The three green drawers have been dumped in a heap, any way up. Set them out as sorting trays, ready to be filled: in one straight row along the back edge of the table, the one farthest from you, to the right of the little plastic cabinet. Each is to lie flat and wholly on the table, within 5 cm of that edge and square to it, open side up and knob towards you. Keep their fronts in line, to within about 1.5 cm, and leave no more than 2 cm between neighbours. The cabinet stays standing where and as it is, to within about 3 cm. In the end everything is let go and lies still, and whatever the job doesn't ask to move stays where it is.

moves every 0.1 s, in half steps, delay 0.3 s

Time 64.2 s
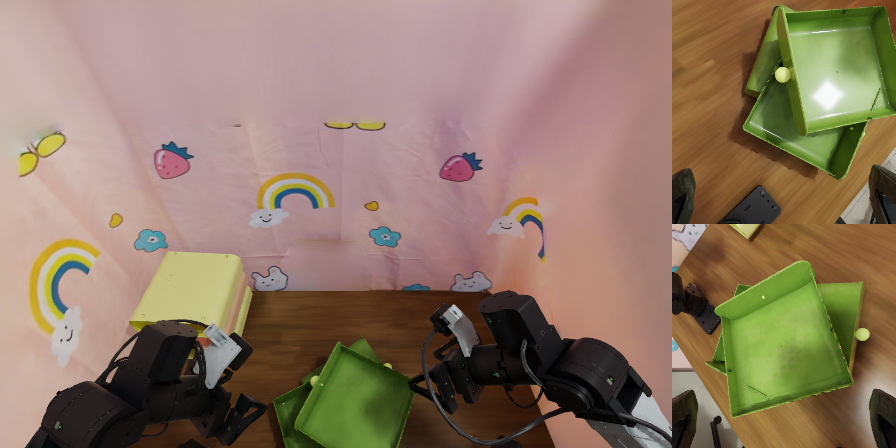C546 R542645298436574520566539565098 L463649290553579531575473440098

L510504503503510502460
L520508507504520505460
L532514511507532508460
L539520517507540510477
L546526515508546513489
L549528512510548513500
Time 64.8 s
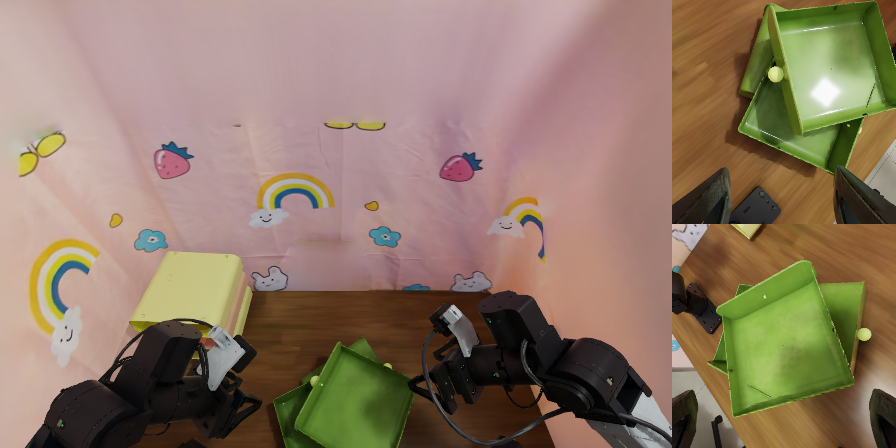C546 R542644298436574520565539565098 L465649290555579528571474435053

L551528506512550511500
L550528503513550512500
L551530499514550511500
L550534497514548511500
L548536493514548511500
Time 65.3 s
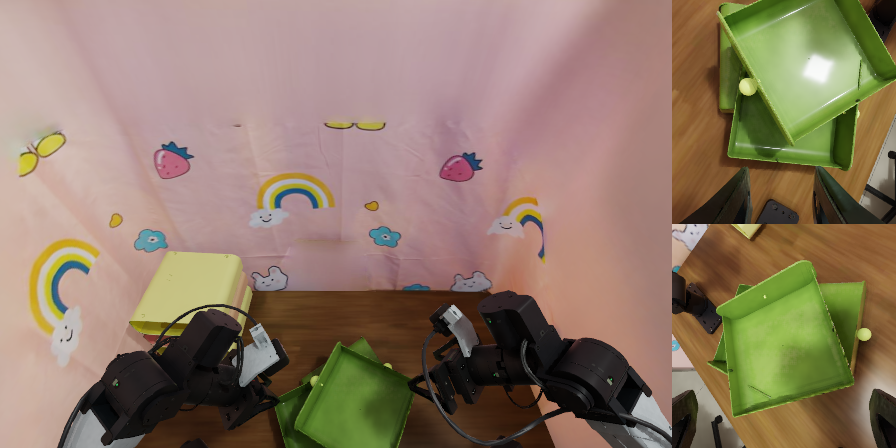C546 R542644298436574520565539565098 L475654291556581514549480415036

L549536492516548509500
L548536486516550509500
L549538482516550509500
L547538478515550506500
L547540475515550506500
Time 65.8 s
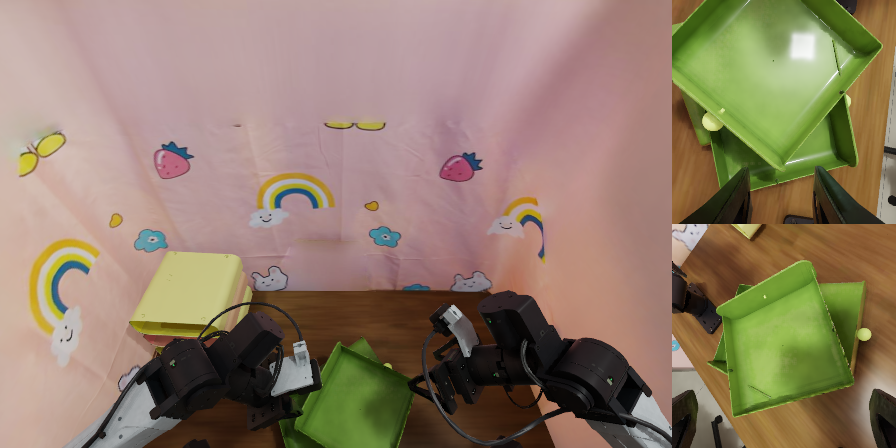C546 R542644298436574520565539565098 L487660288555584500520487403036

L545542471515550506500
L544542468515548506500
L527530481512534504500
L522528484510530503500
L522526484512528501500
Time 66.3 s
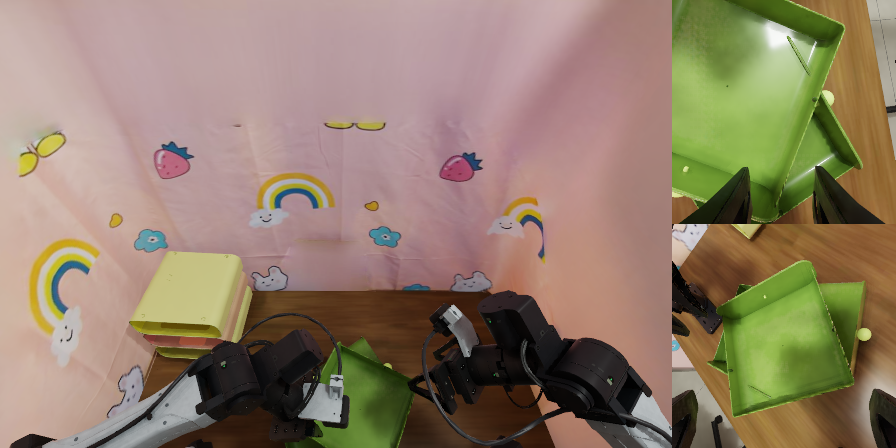C546 R542644298436574520565539565098 L497667281550586488487494401036

L525530481510530503500
L518526486509524504500
L514522491509520502500
L513520492507516500500
L510520493506516502500
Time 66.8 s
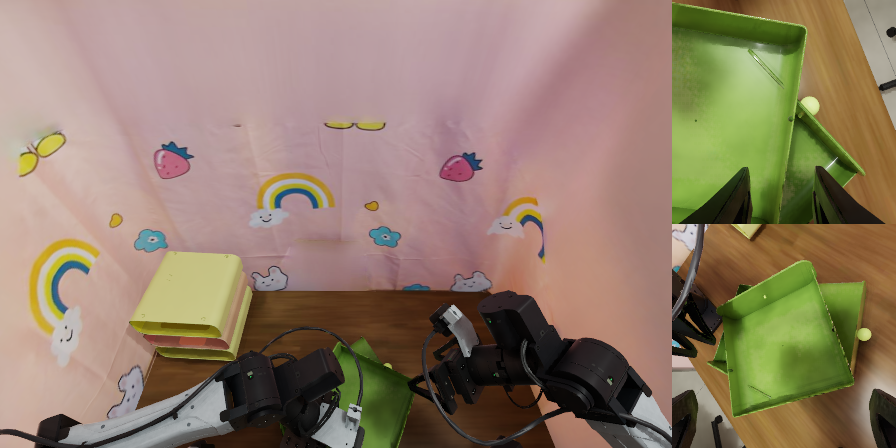C546 R542644298436574520565539565098 L502671275546587482467498406036

L510520493506514502500
L512518494506514502500
L510518493506514502500
L510516497506512502500
L507512500506508502500
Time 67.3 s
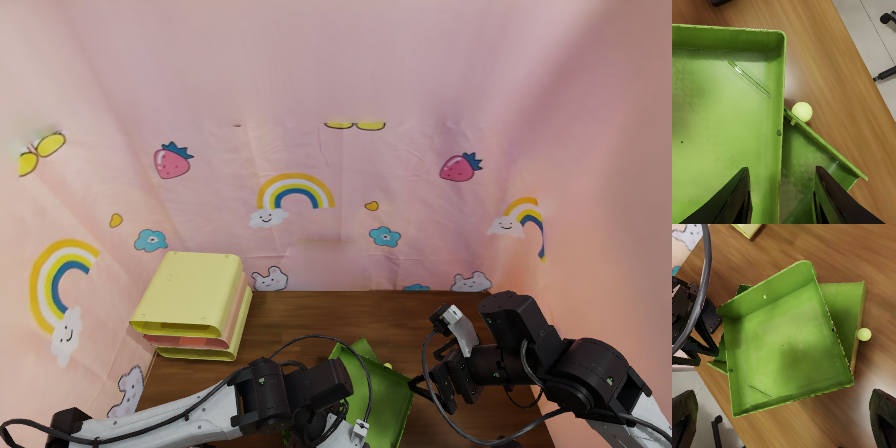C546 R542644298436574520565539565098 L504674272544588480458500409036

L506512505504504501500
L505510506
L504510505
L502508507
L504508505
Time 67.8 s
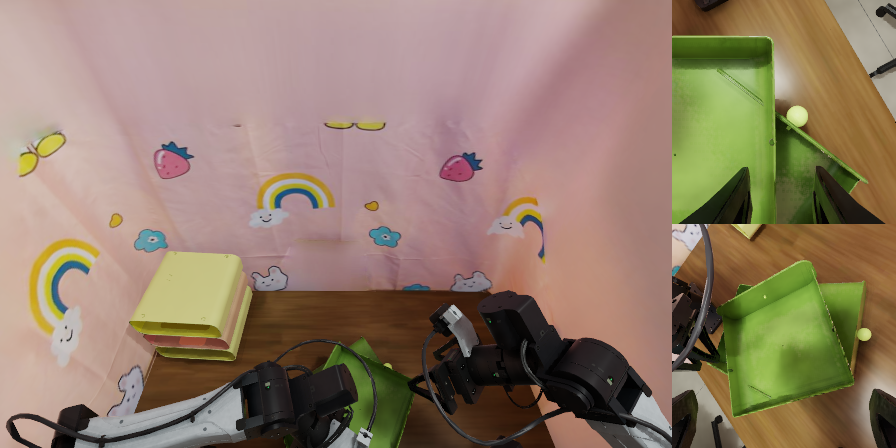C546 R542644298436574520565539565098 L505675270543588479454501411036

L504508505
L502506504
L500504503
hold
hold
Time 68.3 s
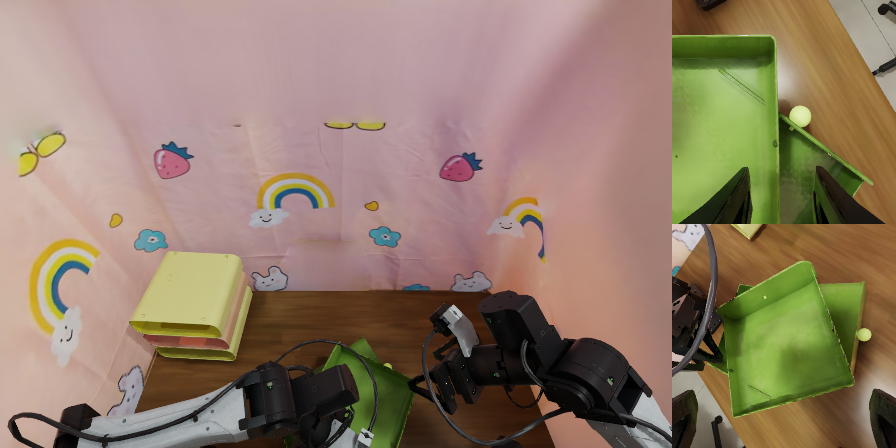C546 R542644298436574520565539565098 L505676271542588479453502412036

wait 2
L512518497
L520536493
L514536491
L510534490
L513526490
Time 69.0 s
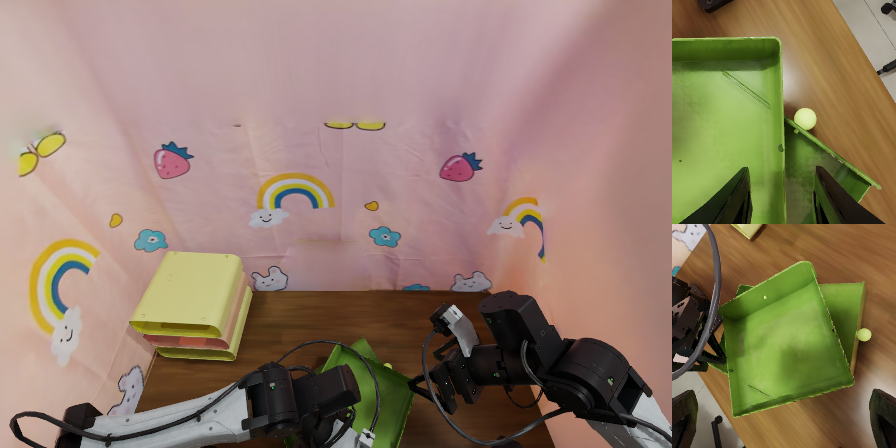C546 R542644298436574520565539565098 L507677271544588480452504412036

L513526490
L507524490
L505516494
L505514494
L505514494
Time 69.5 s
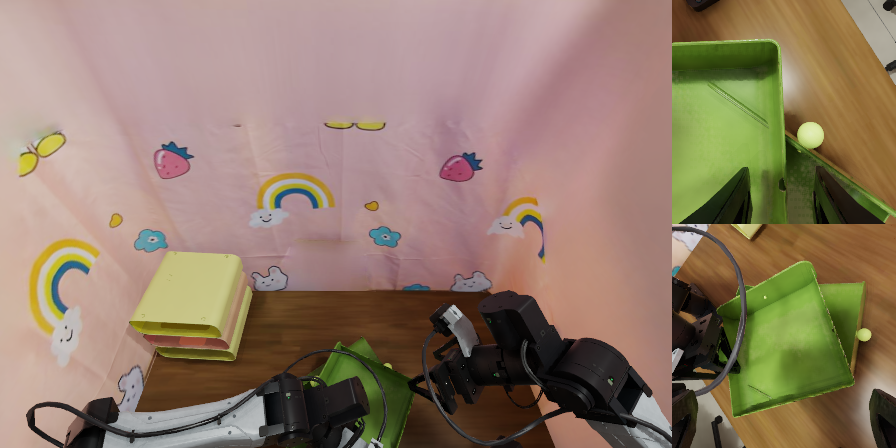C546 R542644298436574520565539565098 L510684270543588480451504413036

L505516494
L505516494
L506514492
L502508494
L501504496
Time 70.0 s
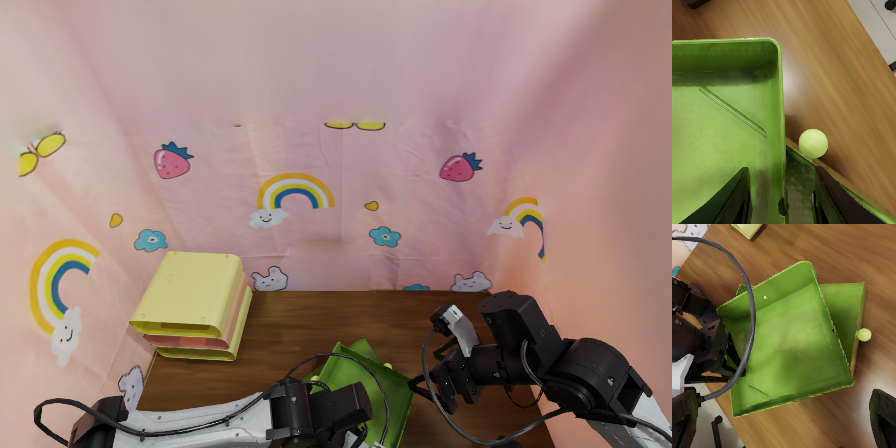C546 R542644298436574520565539565098 L512687269543588480452504413036

L500502497499496502495
L501500496499496502495
L501500496499496502491
L501500496497496500491
L501500498498496499491
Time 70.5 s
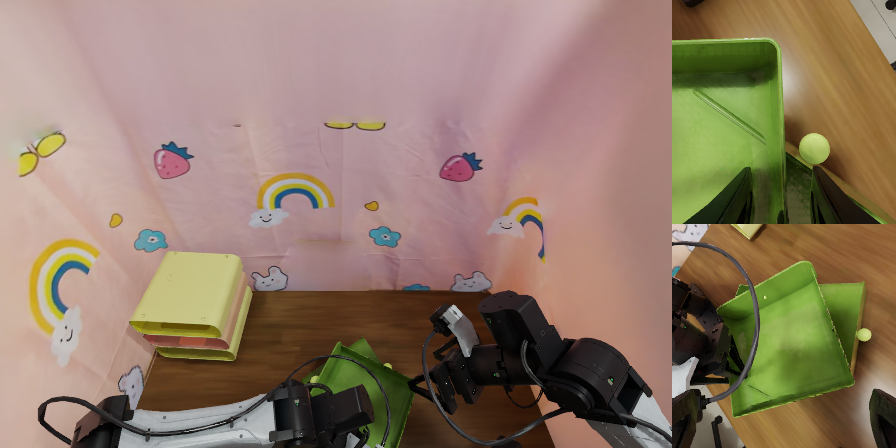C546 R542644298436574520565539565098 L512689269542588480452503412033

L500500497500498500491
L498500499500500500491
L500498500500500500492
L499498502500500500494
L499498502500500500495
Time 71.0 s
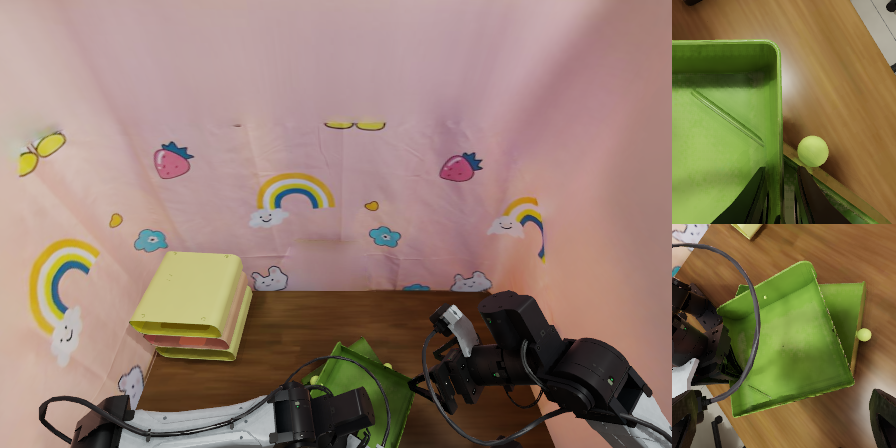C546 R542644298436574520565539565098 L512689268542588480453503412015

L500498500500500500495
hold
hold
hold
hold
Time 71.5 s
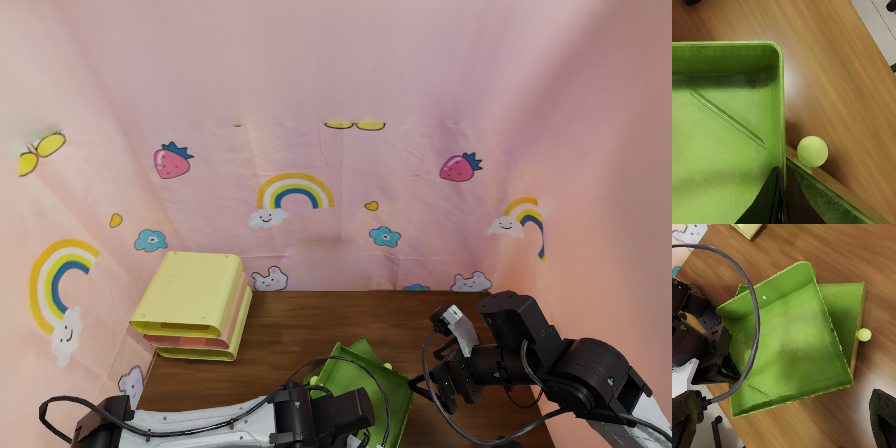C546 R542644298436574520565539565098 L512689268542588480453503412003

L500498500500500500506
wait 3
R500500500500500500460 L500478503
R500500500500500500460 L500458503
R500502500500500500460 L509430512500494497500
R500500500500500500478 L523408523502488491500
R500502500500500500490 L529414525502488487500
L524420538503480490500
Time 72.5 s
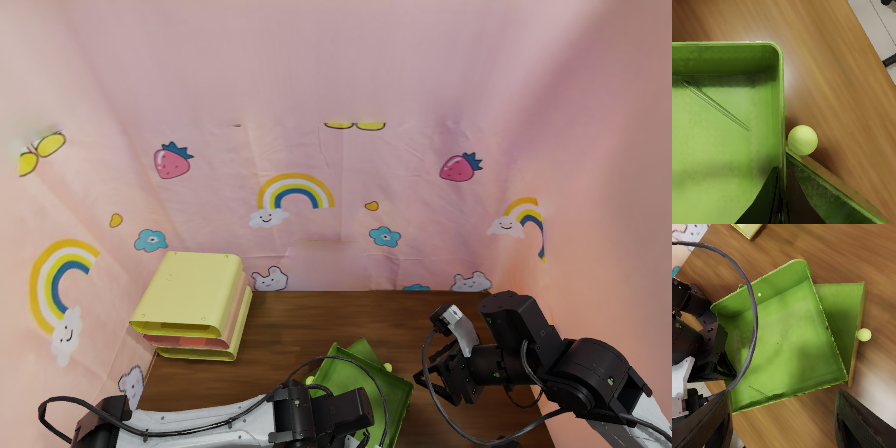C546 R542644298436574520565539565059 L510688268539590479453500412003

L514424548502474497500
L518418556504468495500
L518416562505464494500
L510420566504460495500
L508434559502464497500
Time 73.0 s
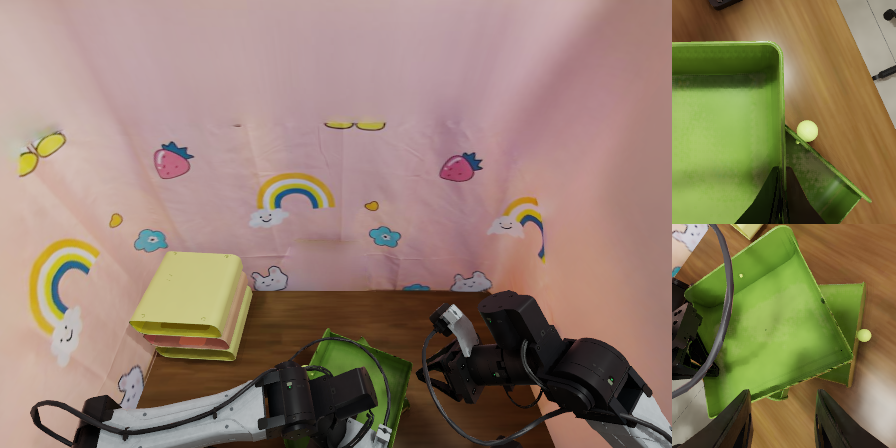C546 R541644298436574520565539565037 L511673272540590482463499407003

L504438564502460497500
L501438568504456498500
L498440576504450498500
L497444580504446498500
L496458582503446500500
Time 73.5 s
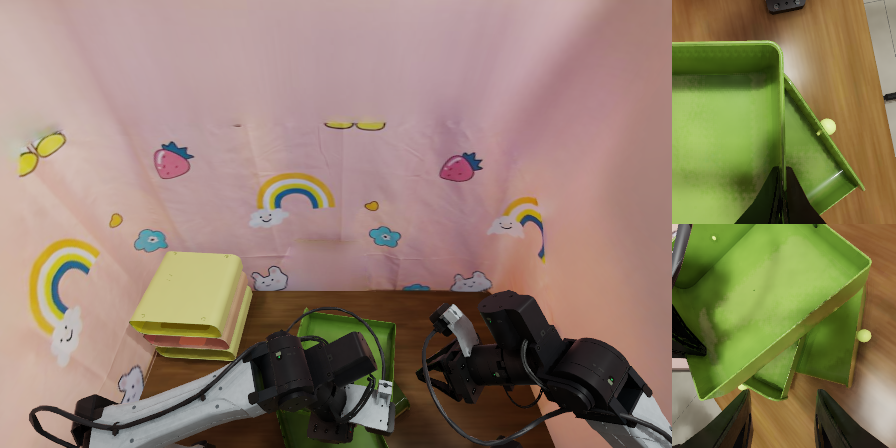C546 R541644298436574520565539565037 L511660282542590491485497401003

L496466582503446500500
L496478582503446500500
L496484585503444500500
L496494588503444500500
L497502590502444501500
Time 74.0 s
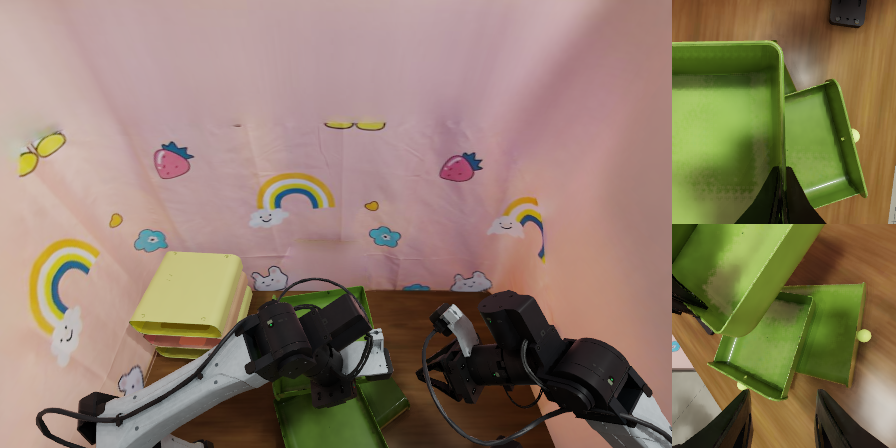C546 R541644298436574520565539565037 L509652295541591504518496402003

L498510592503444500500
L500516596503444500500
L500524596506446499500
L500532596504446501500
L499522574504460501500
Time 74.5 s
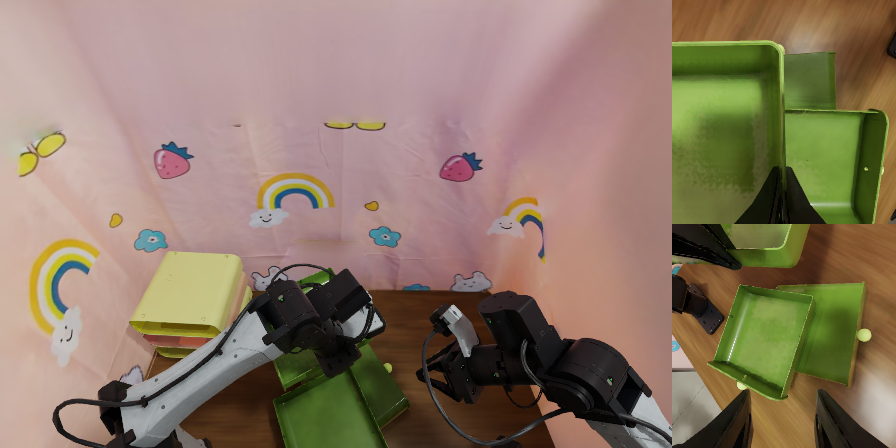C546 R542644298436574520565539565037 L508655310535593514550495413003

R491512506498502493500 L494534571503462502500
R480522513495506486500 L496540575506460502500
R481526518495508484500 L492542570505464504500
R475540526494516478500 L485558566500462507500
R468550529496520472500 L482564569501462506500
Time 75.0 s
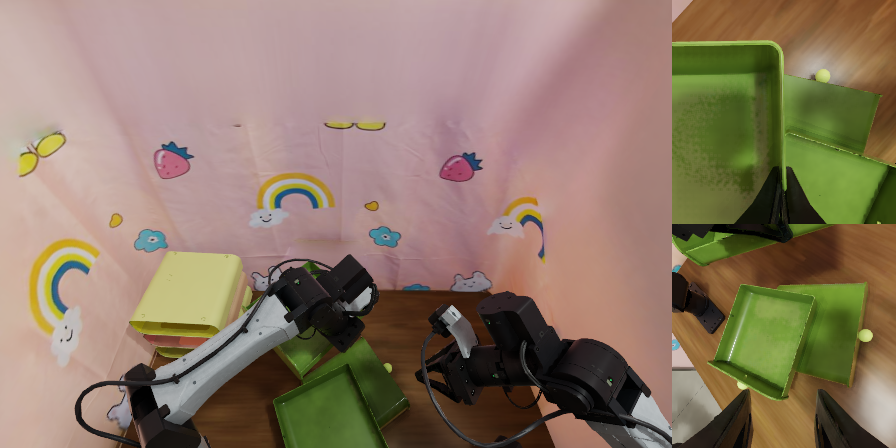C546 R541644297436574519564539566037 L509660324530593523572494430003

R468554529496522472500 L482564569501462506500
R473560529497526470500 L478570566501462508500
R472560527502526471500 L476574565501462508500
R470564523503526470500 L473578565501462508500
R473570519503528470500 L470580563501462508500
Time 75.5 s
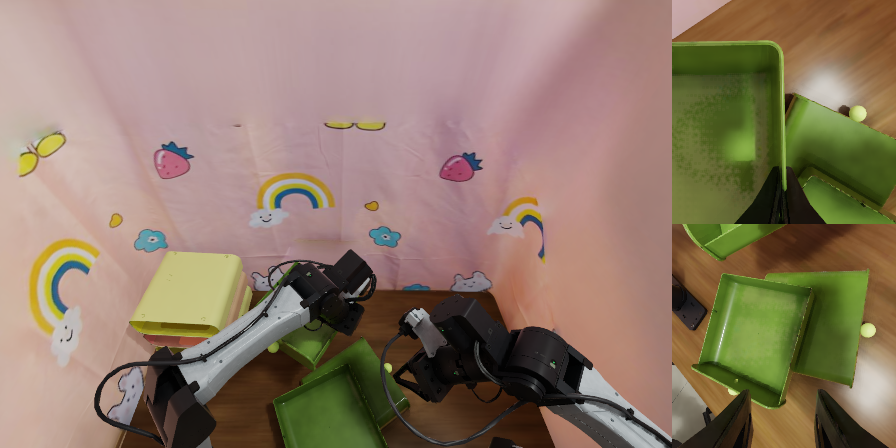C546 R533653300447583518572532562037 L508671336523593528585494448003

R474572518506528469500 L467582560501462508500
R476572515507526470500 L465582556501462508500
R488550516507522478500 L470560543501472508500
R492550514509522479500 L467562537501472508500
R488554509511520478500 L467564540504472505500
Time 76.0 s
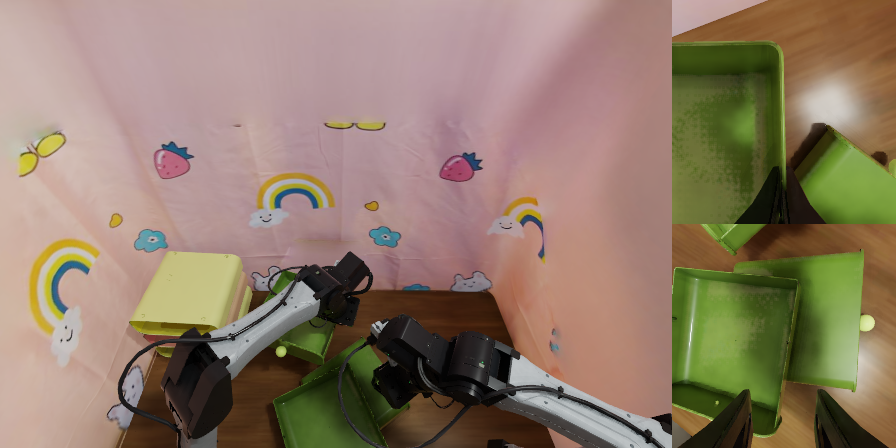C546 R525666300466591522582518554037 L505685347515594531595495468003

R486564505511518476500 L463570542502472507500
R491558508511518478500 L462568534500474510500
R497544510513516482500 L465556529501478508500
R500536510512514484500 L469546524502480507500
R501532508511512486500 L470540523502484507500
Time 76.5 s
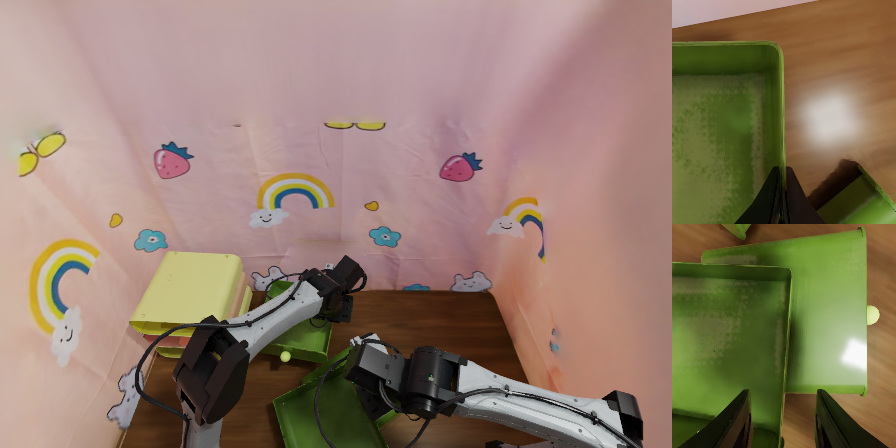C546 R521678299481594527588504548037 L501697353509594532599496484003

R500528510510510487500 L473536519502486507500
R501524508510508490500 L474534518502488507500
R501522508509508492500 L475532516504488508500
R502522507507506490500 L475536516504488508500
R501522508507506490500 L474538518503488510500
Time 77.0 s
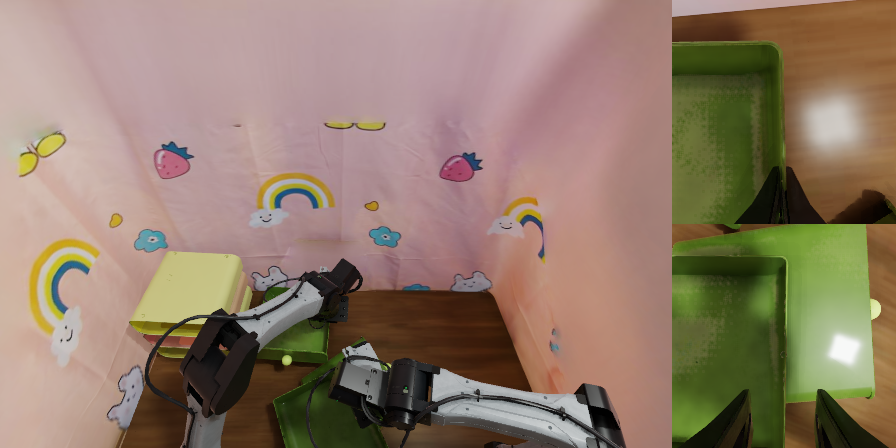C546 R520684298489594531590496543037 L499703356505595532600497493003

R501522508507506490500 L474540518503488510500
R503516510507506490500 L475536516503490510500
R503512510506504492500 L476530515503492510500
R503508510506504495500 L478526513503492510500
R503506510506502495500 L478526513503492510500
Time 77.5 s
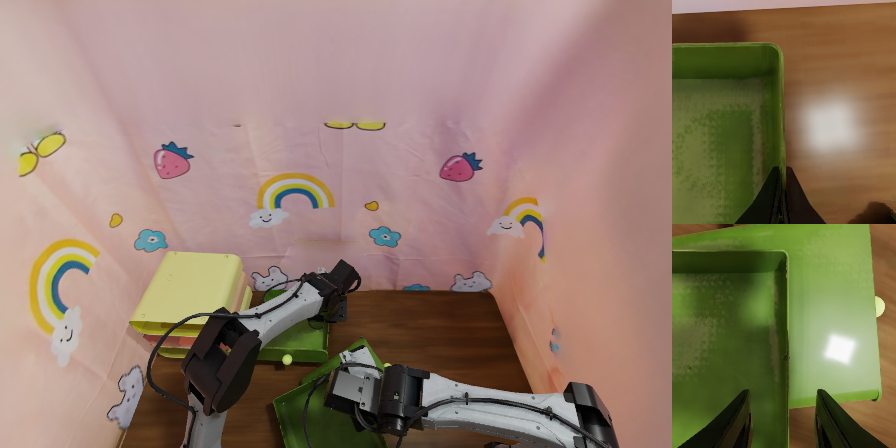C546 R519687298492594533591493541037 L498705357504595532600497496003

R504506508505502494500 L478526513503494510500
R504506508505502494500 L479524511503494510500
R502504507504502495500 L480520507501494508500
R502502504 L484512505502496507500
L488506506
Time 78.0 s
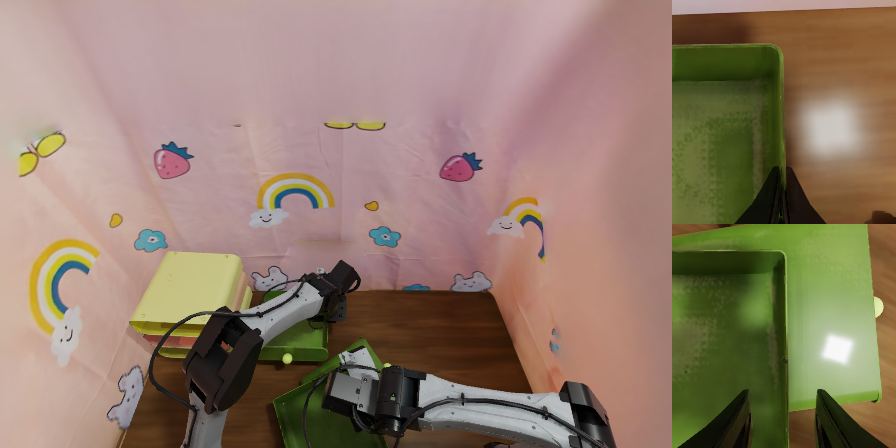C546 R519688298494594534591491540037 L497707358503594533600497498003

L492502504
hold
hold
L508496496
L510492497498504496500
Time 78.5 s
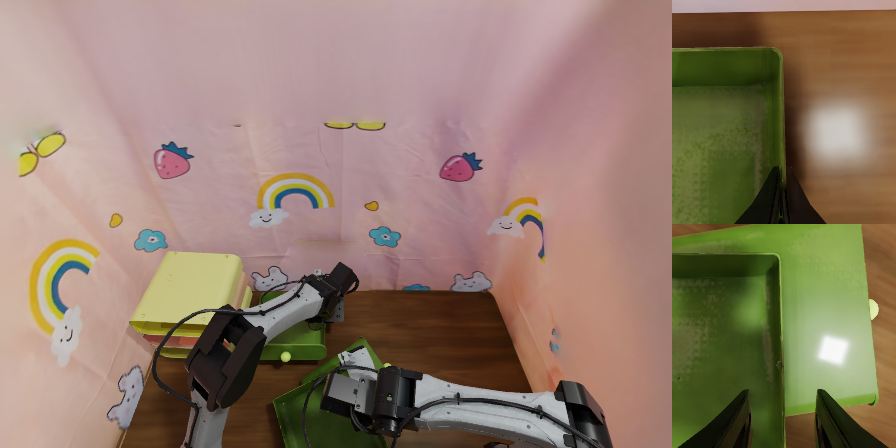C546 R519688299496593536591489540037 L494709359498594534600501501003

L510492497498504496500
L511492498498504496500
L510492497
L508492499
L507492500
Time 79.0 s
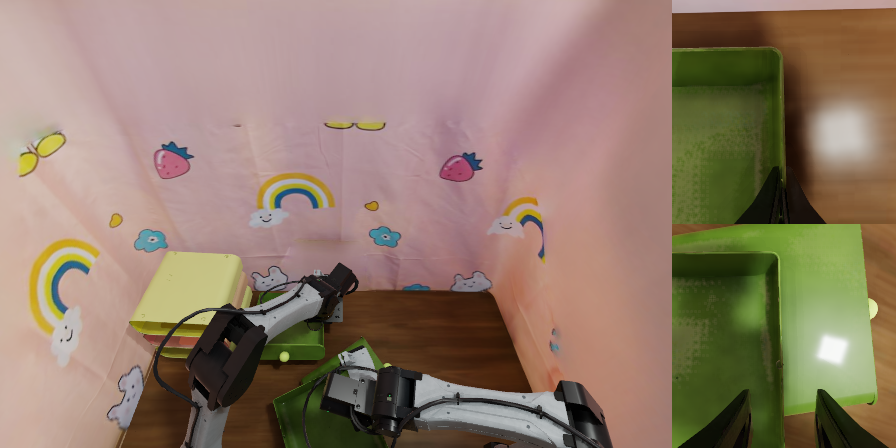C546 R520688299496593536591489540037 L494710359497594534600503501003

L506490502
L506490502
L508490503
L506490505
L505492504
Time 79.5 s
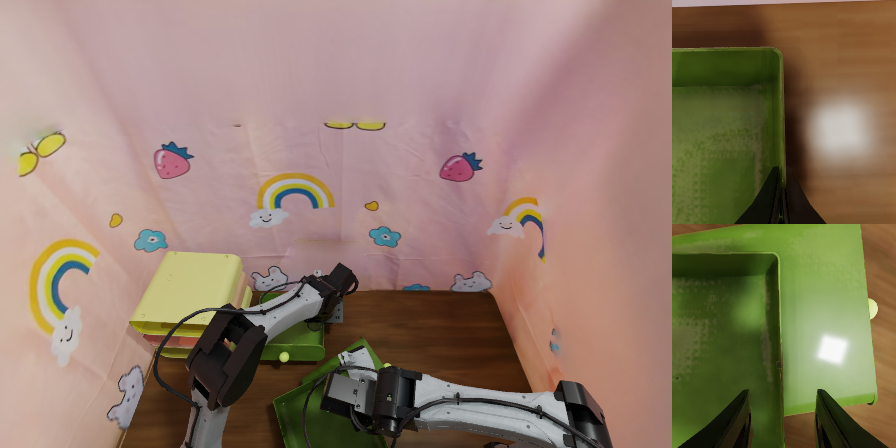C546 R520688299496593536591489540037 L494710358498595532600502500003

L500496503
hold
hold
L500498503508500499500
L501498506517500498500
